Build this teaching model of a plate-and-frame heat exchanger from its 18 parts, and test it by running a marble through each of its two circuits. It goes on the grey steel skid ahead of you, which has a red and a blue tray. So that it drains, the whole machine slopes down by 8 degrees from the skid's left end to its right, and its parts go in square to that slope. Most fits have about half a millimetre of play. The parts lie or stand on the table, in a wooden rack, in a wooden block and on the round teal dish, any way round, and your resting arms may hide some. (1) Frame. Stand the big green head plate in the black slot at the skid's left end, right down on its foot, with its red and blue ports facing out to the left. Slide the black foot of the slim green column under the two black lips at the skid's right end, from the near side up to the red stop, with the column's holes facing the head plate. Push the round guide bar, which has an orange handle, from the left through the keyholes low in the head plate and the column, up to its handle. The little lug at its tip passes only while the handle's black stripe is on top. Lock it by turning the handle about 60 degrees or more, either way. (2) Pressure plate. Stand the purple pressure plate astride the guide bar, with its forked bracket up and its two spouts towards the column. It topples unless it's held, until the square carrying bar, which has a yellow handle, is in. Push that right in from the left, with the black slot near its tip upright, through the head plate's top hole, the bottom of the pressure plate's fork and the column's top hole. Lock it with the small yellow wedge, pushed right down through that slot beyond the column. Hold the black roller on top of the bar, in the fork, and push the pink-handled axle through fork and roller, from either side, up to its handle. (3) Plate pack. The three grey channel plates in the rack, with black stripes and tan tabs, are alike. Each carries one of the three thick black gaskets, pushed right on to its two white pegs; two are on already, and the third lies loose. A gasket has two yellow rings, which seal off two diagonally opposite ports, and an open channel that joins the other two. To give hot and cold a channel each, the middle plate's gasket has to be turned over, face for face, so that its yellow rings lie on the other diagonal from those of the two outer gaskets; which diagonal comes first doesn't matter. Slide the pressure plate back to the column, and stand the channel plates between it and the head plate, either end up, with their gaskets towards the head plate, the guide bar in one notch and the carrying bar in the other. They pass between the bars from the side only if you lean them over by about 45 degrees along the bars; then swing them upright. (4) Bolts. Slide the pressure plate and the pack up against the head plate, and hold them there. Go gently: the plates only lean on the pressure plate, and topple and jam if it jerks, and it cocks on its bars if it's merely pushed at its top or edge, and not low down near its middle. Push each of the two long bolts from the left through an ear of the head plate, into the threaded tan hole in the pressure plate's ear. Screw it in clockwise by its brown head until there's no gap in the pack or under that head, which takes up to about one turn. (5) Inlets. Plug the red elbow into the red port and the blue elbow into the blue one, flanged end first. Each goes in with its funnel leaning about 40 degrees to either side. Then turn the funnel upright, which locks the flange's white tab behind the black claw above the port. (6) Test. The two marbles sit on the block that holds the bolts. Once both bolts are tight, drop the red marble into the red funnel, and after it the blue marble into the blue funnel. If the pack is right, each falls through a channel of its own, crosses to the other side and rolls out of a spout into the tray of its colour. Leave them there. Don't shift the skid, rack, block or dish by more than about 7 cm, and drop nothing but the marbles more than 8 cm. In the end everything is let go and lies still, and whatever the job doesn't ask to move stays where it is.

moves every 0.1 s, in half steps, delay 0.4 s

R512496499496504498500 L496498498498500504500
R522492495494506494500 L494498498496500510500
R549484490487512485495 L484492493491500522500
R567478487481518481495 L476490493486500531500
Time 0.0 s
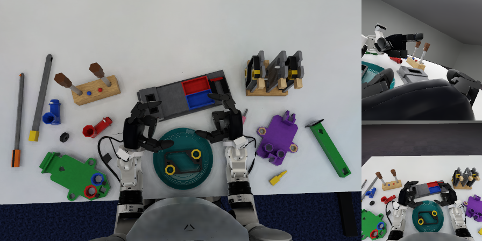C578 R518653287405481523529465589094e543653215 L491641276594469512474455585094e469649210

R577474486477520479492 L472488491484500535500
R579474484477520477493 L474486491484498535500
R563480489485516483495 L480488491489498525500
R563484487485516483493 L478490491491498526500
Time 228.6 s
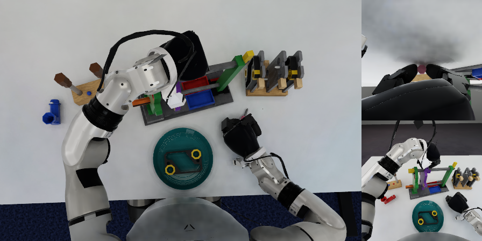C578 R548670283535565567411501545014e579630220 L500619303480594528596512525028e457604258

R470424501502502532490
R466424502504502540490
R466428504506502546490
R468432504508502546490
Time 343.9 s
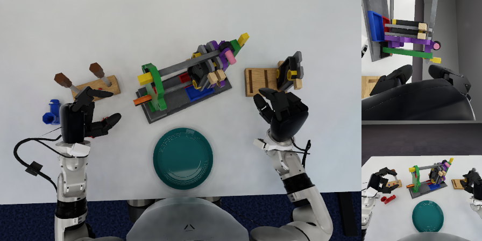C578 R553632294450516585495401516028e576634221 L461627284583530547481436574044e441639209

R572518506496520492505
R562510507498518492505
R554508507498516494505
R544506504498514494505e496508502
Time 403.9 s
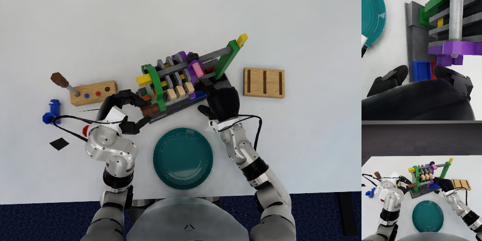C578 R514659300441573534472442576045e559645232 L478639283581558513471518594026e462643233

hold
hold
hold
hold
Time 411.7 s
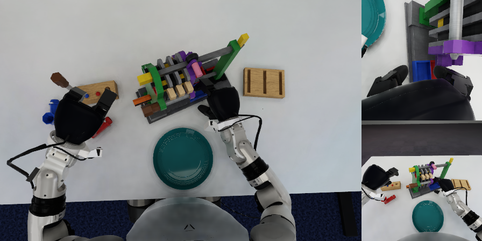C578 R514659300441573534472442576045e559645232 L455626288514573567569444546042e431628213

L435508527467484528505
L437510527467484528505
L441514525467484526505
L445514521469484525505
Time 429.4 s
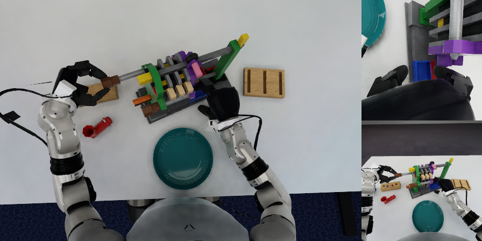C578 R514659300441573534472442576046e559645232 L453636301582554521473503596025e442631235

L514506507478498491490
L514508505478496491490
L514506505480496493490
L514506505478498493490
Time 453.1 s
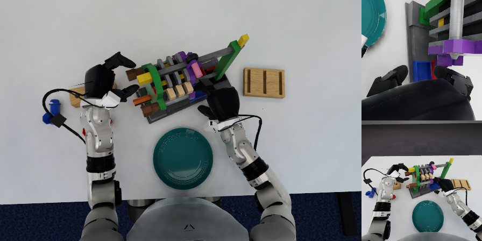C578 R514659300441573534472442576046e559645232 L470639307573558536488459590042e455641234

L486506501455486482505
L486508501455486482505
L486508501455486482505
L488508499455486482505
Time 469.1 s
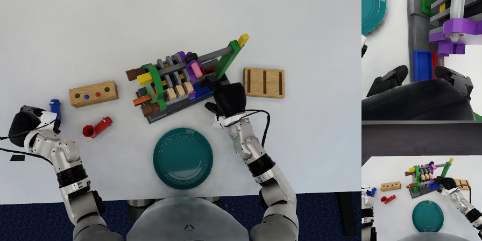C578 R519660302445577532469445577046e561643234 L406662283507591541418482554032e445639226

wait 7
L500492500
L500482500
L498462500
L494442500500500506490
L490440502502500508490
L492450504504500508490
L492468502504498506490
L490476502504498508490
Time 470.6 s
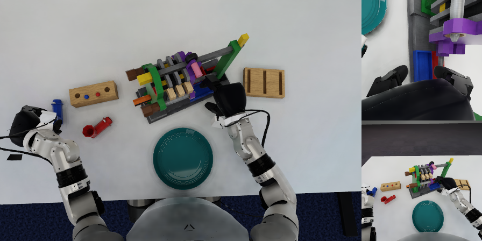C578 R519660302445577532469445577047e561643234 L408660283511591540418486555031e445639226

L490482502502498508490
L490484504502498508490
L488484503502498508490
L488484501502498508490
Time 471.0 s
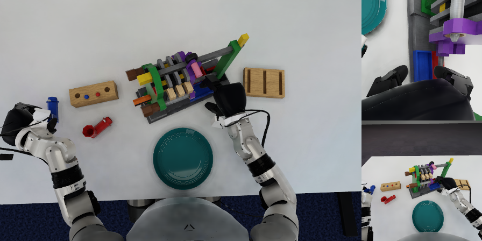C578 R519660302445577532469445577047e561643234 L408654283511591540418486555031e443638226

L492490500
L494494500
L496496502
hold
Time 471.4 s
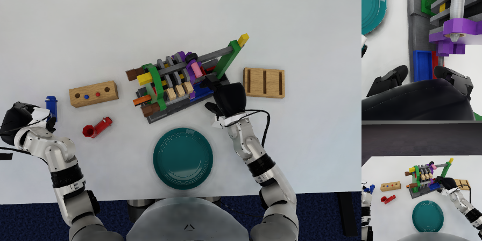C578 R519660302445577532469445577047e561643234 L407653283510591540418484555031e443637226

hold
hold
hold
L506490500500506498490
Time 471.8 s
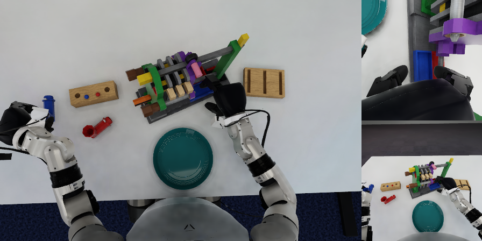C578 R519660302445577532469445577047e561643234 L407652283508591541418483555031e442637226

L514482503498510496490
L532462508494522494490
L544450510490530492490
L553440515489534489490
L559440515489536485490
L561444515487538485490
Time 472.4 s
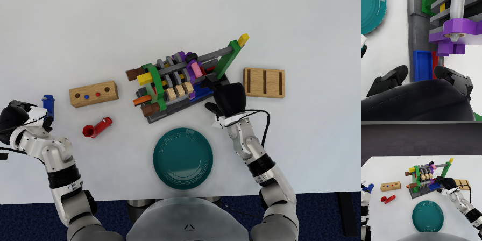C578 R519660302445577532469445577047e561643234 L408650284510591539420484558031e441636227

L563446513485540483490
L565452515483540483490
L563456515483540483490
L561464515483540481490
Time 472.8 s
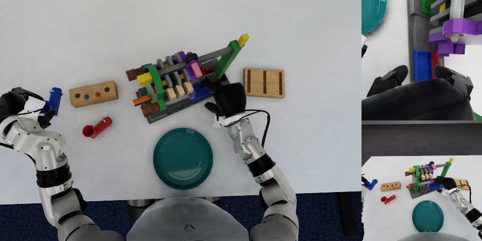C578 R519660302445577532469445577047e561643234 L416639286522593530433492573031e437630229

L559470513481538481490
L559474513481538481490
L557476513481538483490
L557480513481538481490
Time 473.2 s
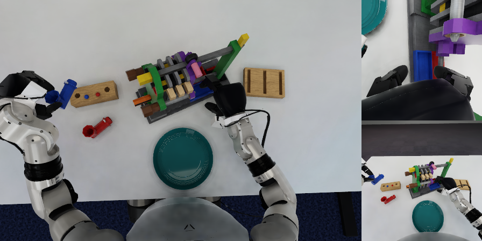C578 R519660302445577532469445577047e561643234 L426628290535592515452504588031e434623234

L559484515481538481490
L561490515483540481490
L561492515483540481490
L557494513483538481490
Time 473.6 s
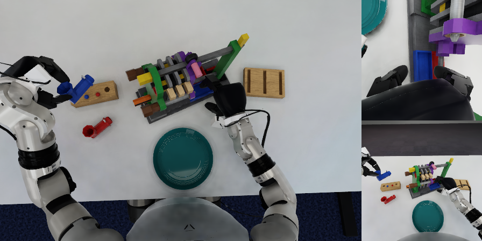C578 R519660302445577532469445577047e561643234 L437622293546589495477517596031e436616241

L552498511485534483490
L542500508489528485490
L538500506491524488490
L532498506493520488490e510482510
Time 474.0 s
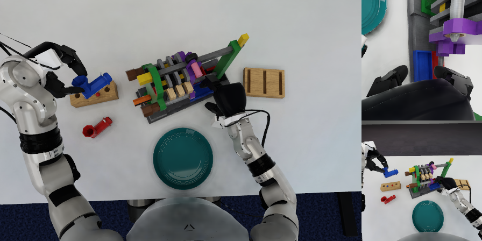C578 R519660302445577532469445577047e561643234 L446619296550584478497526596031e439612246

L530498505494518490490e508482508
L526498505496516490490
L526498505496514492490
L526498505496514492490
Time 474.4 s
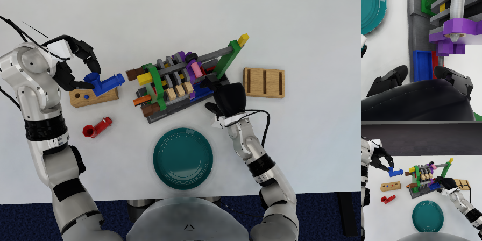C578 R519660302445577532469445577047e561643234 L452619298551579465513533594031e443609250

L528496505496516490490
L522496503498512492490
L516496501500508494490
L512494501502506494490
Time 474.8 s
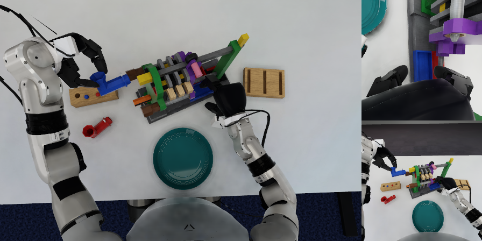C578 R519660302445577532469445577047e561643234 L455620299550576459521535591031e444607252

L512494501502504494490
L512494501500504494490
L512496501500504494490
L508496500
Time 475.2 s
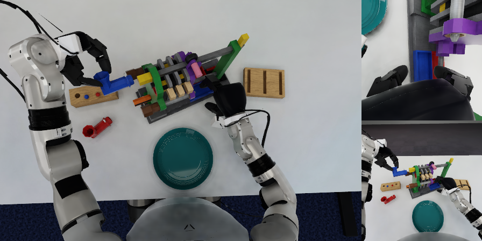C578 R519660302445577532469445577047e561643234 L456620299550575456526536590031e446606253

L506496500
L504496500
hold
hold
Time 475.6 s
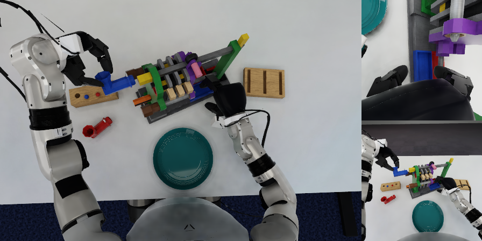C578 R519660302445577532469445577047e561643234 L457620299550574455527535589031e446606253

hold
hold
hold
L502500502
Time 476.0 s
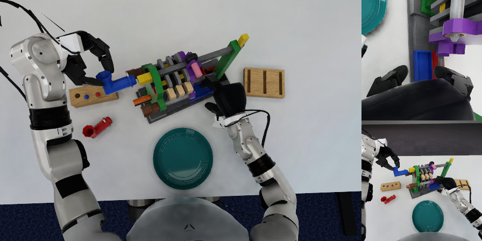C578 R519660302445577532469445577047e561643234 L458619299551573455528535589031e446606253

L504500502
L510502504
L512502507500500504490
L510502506
L508504506
L510506506
L510506506
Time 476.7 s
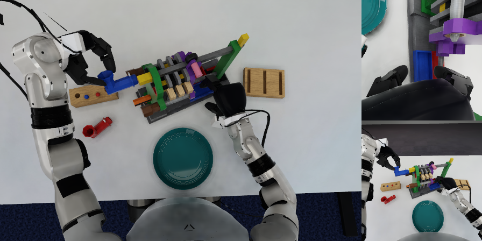C578 R519660302445577532469445577047e561643234 L459619299551573455529535589031e447606253

L510506506
L516506509498500504490
L500500500500500500490
L500500500
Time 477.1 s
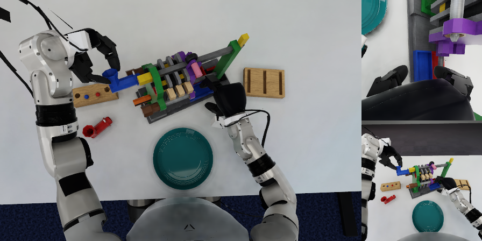C578 R519660302445577532469445577047e561643234 L461619300550573454529535589031e448605254

hold
hold
hold
L498500500
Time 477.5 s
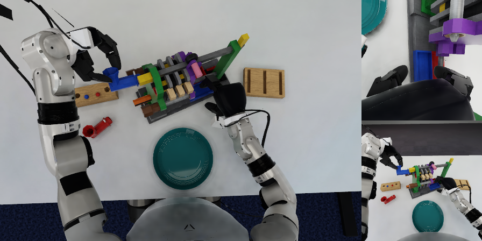C578 R519660302445577532469445577047e561643234 L462619301550574455528536589031e449605255

L496498500
L494498498
L490498496
L490498496
L492500496
L494502498
L494502498
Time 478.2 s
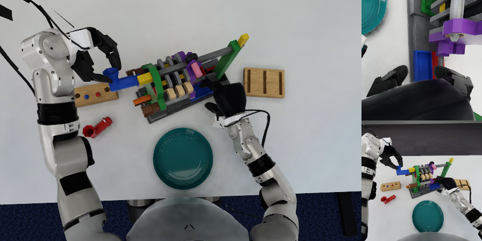C578 R519660302445577532469445577047e561643234 L462619301550573455529535589031e449605254

L496502498
L496502498
L496502498
hold
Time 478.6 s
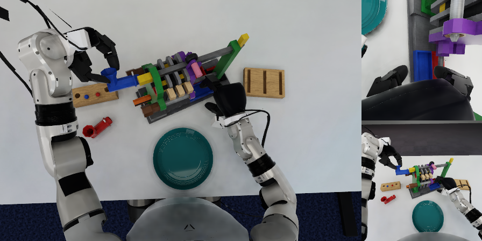C578 R519660302445577532469445577047e561643234 L461619301550574455529535589031e448605254

hold
hold
hold
L502502502
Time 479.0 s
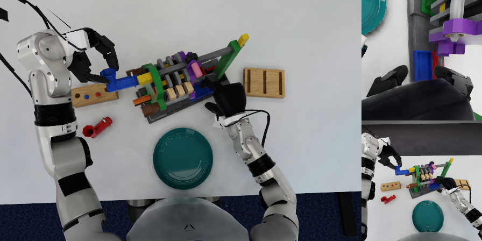C578 R519660302445577532469445577047e561643234 L460619300550574455529535589031e448605254

L504502502500498500490
L510502504500494500490
L516504507500494500490
L514504507
L512506507500494502490
L516506509502494500490
L516506509
L500500500500500500490
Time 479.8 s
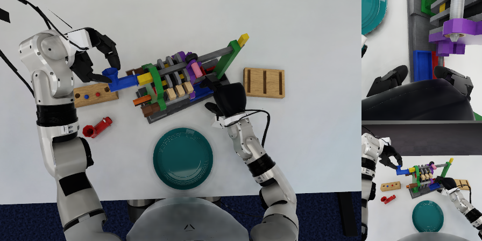C578 R519660302445577532469445577047e561643234 L462619301552573456527535590031e448605254

L500500500
hold
hold
hold
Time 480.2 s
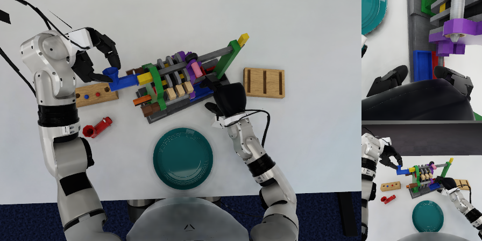C578 R519660302445577532469445577047e561643234 L462619301554573458524535591031e448606254

hold
hold
hold
hold
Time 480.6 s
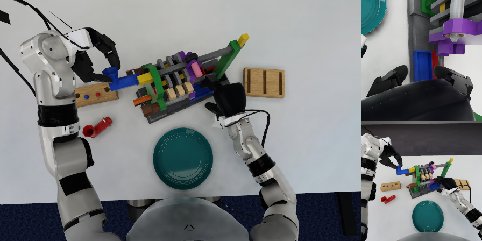C578 R519660302445577532469445577047e561643234 L462619301554573458524535591031e448606254

L502500500500498500490
L500502500
L500506500500496496490
L498510500500494494490
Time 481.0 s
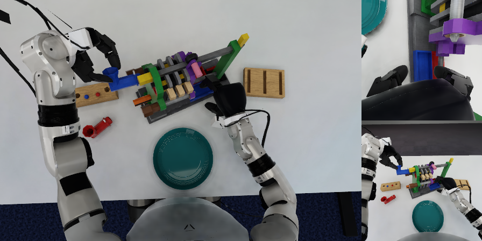C578 R519660302445577532469445577047e561643234 L462619301554573457524535590031e448606254

L502508500498494494490
L504504502498494494490
L506504504498496496490
L508504506
L508504506496498496490
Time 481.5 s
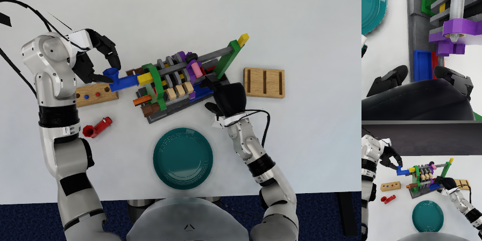C578 R519660302445577532469445577047e561643234 L462620301556572458523535591031e448607254

L508502506
L508504506496498498490
L510504506
L510504506496498500490
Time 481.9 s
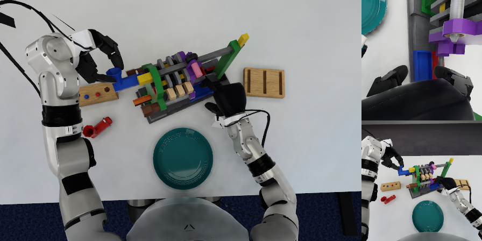C578 R519660302445577532469445577047e561643234 L464621302558570458522536591031e449607255

L510504506
L510504506
L514504507498500500490
L500500500
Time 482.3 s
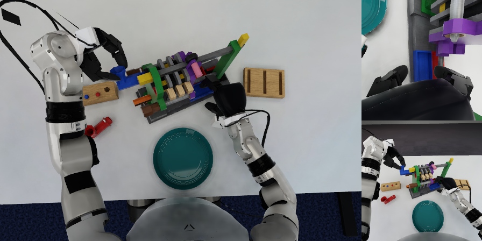C578 R519660302445577532469445577047e561643234 L466621303559568457523537590031e451606255

L500500500
hold
hold
hold
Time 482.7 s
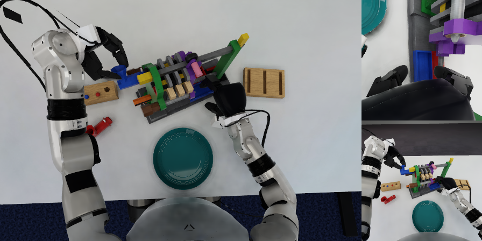C578 R519660302445577532469445577047e561643234 L466621303560567456521539590031e452605256

L502500500
L500500498
L496500498
L494500496
L492500496
L490500496
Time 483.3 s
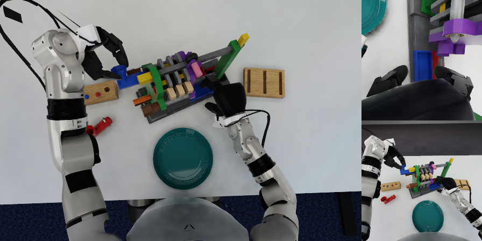C578 R519660302445577532469445577047e561643234 L466621303559568456522539590031e452605256

L490498498
L492498498
L494498500
L494498500
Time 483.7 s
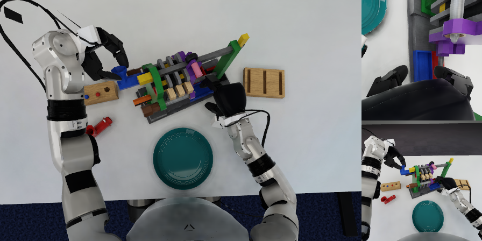C578 R519660302445577532469445577047e561643234 L466621303559568456523539589031e451605256

L494500500
L496500500
hold
hold
hold
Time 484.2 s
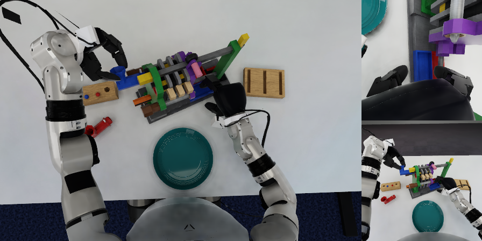C578 R519660302445577532469445577047e561643234 L465621303559568456522539590031e451605256

hold
hold
L498500500504498500490
L498500500506498500490
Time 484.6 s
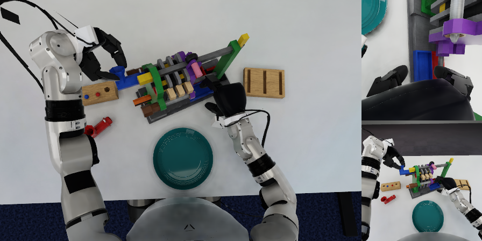C578 R519660302445577532469445577047e561643234 L465621303559567456522539590031e451605256

L500498500508498500490
L504498502506498500490
L506498504
L510500506
L514502507
L516504507498500500490
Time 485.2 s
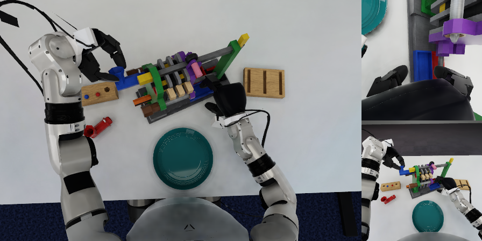C578 R519660302445577532469445577047e561643234 L465621302560569459521536591031e450607255

L516506507494498500490
L518506509494498498490
L500500500500500500490
L500500500500500500490
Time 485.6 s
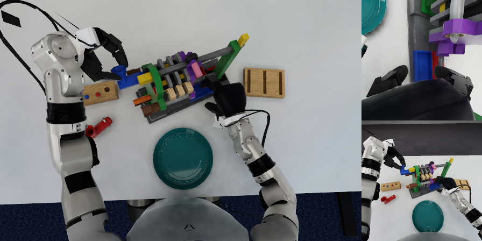C578 R519660302445577532469445577047e561643234 L466621303560568459521536591031e450607255

L506500498
L504500500
L504500500
L504500500
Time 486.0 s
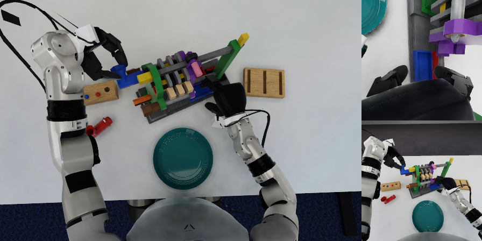C578 R519660302445577532469445577047e561643234 L466621303562567459519538590031e451605256

L506498498502502500490
L506500500
L508500500504502500490
L510502502500500498490
L512504505498500498490
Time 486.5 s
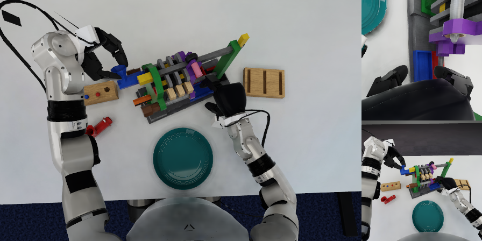C578 R519660302445577532469445577047e561643234 L466621303562567458520538590031e451606256

L512504507494498496490
L510504506492498498490
L506504504494498498490
L504504504
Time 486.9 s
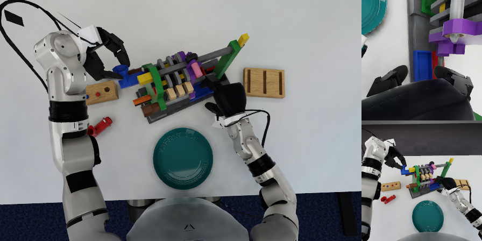C578 R519660302445577532469445577047e561643234 L467621304561567458521537591031e452606256

L504504502
L504504502
L504504502
L504504502
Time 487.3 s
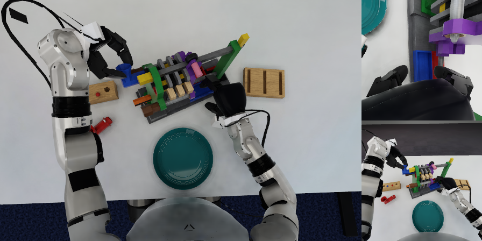C578 R519660302445577532469445577047e561643234 L468621304564564457520540589030e454604257

L504504502
L500500500
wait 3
L500500498506500500490
L500500498512500499490
L502498494524500501490
L504496492532500502490
L506492492540504508490
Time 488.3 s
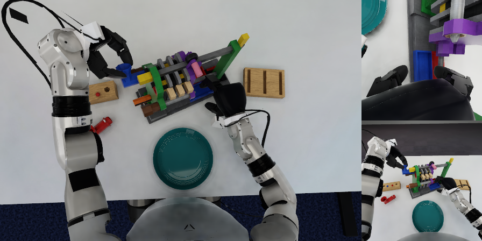C578 R519660302445577532469445577047e561643234 L468621304564564457520540589030e453605257

L508490492543504514490
L510490490543506516490
L508490490543506518490
L508492490541506516490
